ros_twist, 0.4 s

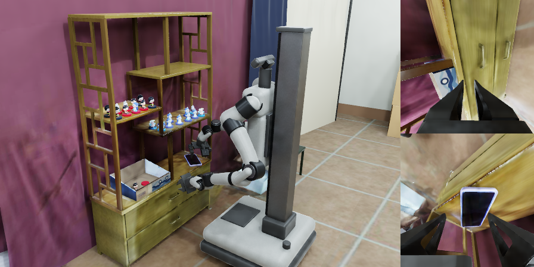R 457 -118 221, 25 -10 -96, 59 81 7, 88. L 366 195 174, 84 -11 -54, -53 12 -84, 22. Camera -720 1542 1115, 54 -77 -34, -82 -57 0

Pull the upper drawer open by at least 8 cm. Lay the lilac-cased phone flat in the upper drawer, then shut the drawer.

right_twist: {linear: {x: -0.004, y: -0.004, z: -0.005}, angular: {x: -0.01, y: 0.00, z: 0.00}}
right_gripper: {position: 0.089}
left_twist: {linear: {x: -0.023, y: -0.056, z: -0.122}, angular: {x: -0.08, y: 0.12, z: 0.26}}
left_gripper: {position: 0.022}
